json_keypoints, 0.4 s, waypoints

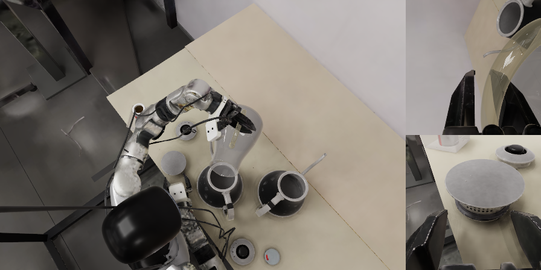R 140 132 31, 32 89 -32, 94 -34 0, 60. L 358 57 324, 44 -81 -39, -38 23 -90, 12. Camera 102 -88 996, 21 29 -94, 81 -59 0
{"right": {"points": [101.8, 25.3, 69.8, 103.1, 145.6, 30.9, 177.9, 118.4, 30.8]}, "left": {"points": [305.0, 154.0, 371.4, 351.7, 60.8, 309.7, 363.7, 53.4, 338.4]}}

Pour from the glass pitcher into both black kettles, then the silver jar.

{"right": {"points": [101.8, 25.2, 69.8, 102.6, 145.6, 31.0, 178.2, 118.2, 30.9]}, "left": {"points": [311.0, 157.6, 366.1, 365.3, 64.7, 312.1, 373.0, 60.9, 330.1]}}
